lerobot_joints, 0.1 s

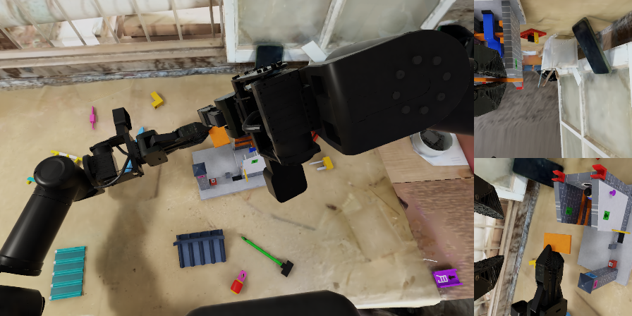R joints -109 -36 82 -115 24 -30 76, 461 20 297, 60 25 -76, -39 92 -1, 50. L joints -33 47 -33 -84 134 55 -8, 493 63 155, 31 -95 1, -7 -1 100, 5. Camera 164 16 718, 40 -3 -91, -7 -100 0
{"right_j1.pos": -109.5, "right_j2.pos": -36.2, "right_j3.pos": 81.9, "right_j4.pos": -115.3, "right_j5.pos": 23.6, "right_j6.pos": -29.5, "right_j7.pos": 75.9, "right_grip.pos": 53, "left_j1.pos": -33.1, "left_j2.pos": 46.8, "left_j3.pos": -32.6, "left_j4.pos": -83.6, "left_j5.pos": 134.2, "left_j6.pos": 54.8, "left_j7.pos": -7.5, "left_grip.pos": 5}

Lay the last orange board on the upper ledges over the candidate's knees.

{"right_j1.pos": -109.5, "right_j2.pos": -36.2, "right_j3.pos": 81.9, "right_j4.pos": -115.3, "right_j5.pos": 23.6, "right_j6.pos": -29.5, "right_j7.pos": 75.9, "right_grip.pos": 53, "left_j1.pos": -30.1, "left_j2.pos": 44.4, "left_j3.pos": -33.3, "left_j4.pos": -81.0, "left_j5.pos": 129.1, "left_j6.pos": 56.9, "left_j7.pos": -11.9, "left_grip.pos": 0}
